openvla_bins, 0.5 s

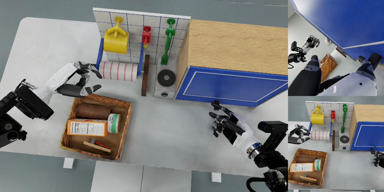R 215 43 690, -81 -59 5, 28 -31 91, 76, tips -3 121 209, 3 199 205, -20 118 166, -41 124 160, -62 131 156. L -119 -38 591, 98 10 18, 9 -99 4, 17, tips 13 123 200, 15 161 215, 27 115 170, 49 119 164, 70 124 158. Camera 757, 1 -32 -95

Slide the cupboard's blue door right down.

131 138 101 131 131 112 223 128 128 128 128 128 128 128 128 128 128 128 128 128 128 128 128 128 128 128 128 128 60 128 128 128 128 128 128 128 128 128 128 128 128 128 128 128
